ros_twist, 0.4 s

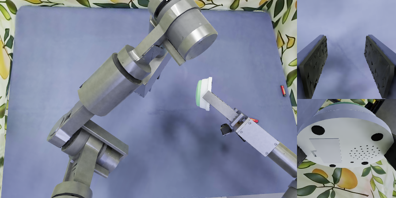R 438 35 201, 75 66 -6, -28 39 88, 78. L 511 174 146, -4 -4 -100, 78 -62 -1, 37. Camera 293 271 757, 26 -13 -96, -11 -99 10

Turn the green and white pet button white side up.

right_twist: {linear: {x: 0.017, y: 0.005, z: -0.042}, angular: {x: -0.26, y: 0.00, z: 0.02}}
right_gripper: {position: 0.067}
left_twist: {linear: {x: 0.001, y: 0.005, z: -0.002}, angular: {x: 0.01, y: 0.00, z: 0.00}}
left_gripper: {position: 0.036}
